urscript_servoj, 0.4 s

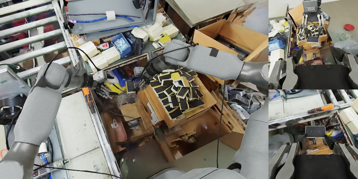R joints 49 44 -84 87 70 -34 -45, 552 -65 189, 15 55 -82, 96 -27 -1, 63. L joints -43 -54 75 -69 -63 13 72, 554 29 253, -9 -70 -71, -99 13 -1, 85. Camera 164 103 1012, 40 -18 -90, -40 -91 0
servoj([0.8468, 0.7736, -1.4652, 1.5262, 1.2198, -0.5914, -0.7877]) # right
rq_move(94) # right
servoj([-0.7497, -0.9340, 1.3163, -1.2003, -1.0930, 0.2253, 1.2600]) # left
rq_move(39) # left

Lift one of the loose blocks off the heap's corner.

servoj([0.9229, 0.8841, -1.5161, 1.4568, 1.2324, -0.5223, -0.9089]) # right
rq_move(122) # right
rq_move(38) # left
